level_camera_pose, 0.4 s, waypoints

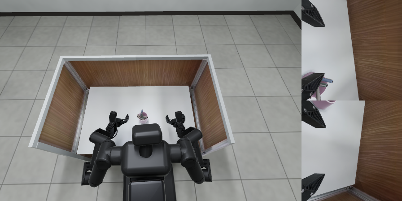R 206 1186 490, -10 60 79, 99 -3 15, 108. L -239 1176 497, 21 52 83, 97 -3 -23, 108. Camera 1400, 0 89 46, 100 0 0
R552797372490560579599497515108 L440794374521552583597497477108

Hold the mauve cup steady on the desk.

L450810374558545568578495437108
